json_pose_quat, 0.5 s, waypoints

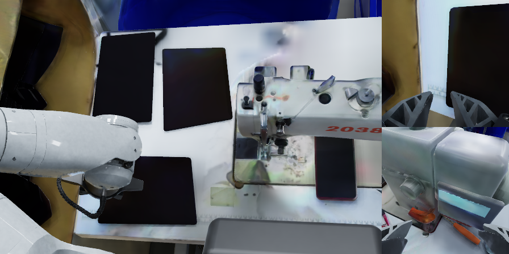R 259 -403 168, 75 32 -58, 40 -92 2, 79. L 247 387 62, -2 42 -91, 5 -90 -42, 20. Camera 3 -1 941, 40 21 -89, 10 -98 -19
{"right": {"position": [0.259, -0.403, 0.168], "rotation": [0.085, -0.869, -0.187, -0.450], "gripper": 0.079}, "left": {"position": [0.247, 0.387, 0.062], "rotation": [0.217, -0.976, -0.024, 0.002], "gripper": 0.020}}

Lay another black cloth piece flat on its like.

{"left": {"position": [0.246, 0.397, 0.024], "rotation": [0.215, -0.976, -0.023, 0.004]}}
